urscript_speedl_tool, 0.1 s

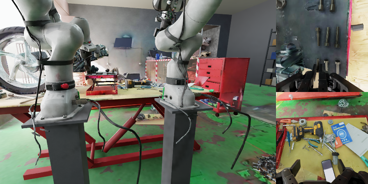R 190 -150 1108, -12 89 44, 98 2 22, 90. L -366 64 992, -7 91 40, 14 41 -90, 10. Camera 233, 0 22 98, 100 0 0

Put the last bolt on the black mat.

speedl(in_tool([0.000, 0.000, 0.000, 0.00, 0.00, 0.00]), a=5) # right
rq_move(0) # right
speedl(in_tool([0.010, -0.002, -0.014, 0.00, 0.00, 0.00]), a=5) # left
rq_move(183) # left
